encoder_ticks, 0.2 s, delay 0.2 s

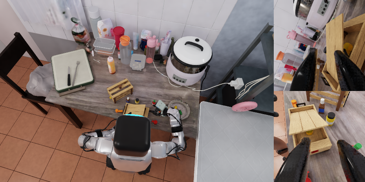R joints -24 -49 5 -7 20 40 60, 314 -121 129, 42 75 -51, 87 -48 0, 39. L joints -19 49 -70 -18 23 13 33, 260 29 104, 77 -64 -5, -32 -32 -89, 26. Camera -176 -20 1191, 51 1 -86, 6 -100 2
1780,1494,2103,1968,2279,2499,2735,39,1835,2607,1253,1846,2310,2195,2421,26

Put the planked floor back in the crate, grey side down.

1780,1494,2103,1968,2279,2499,2735,40,1784,2825,1358,1780,2013,2062,2195,38
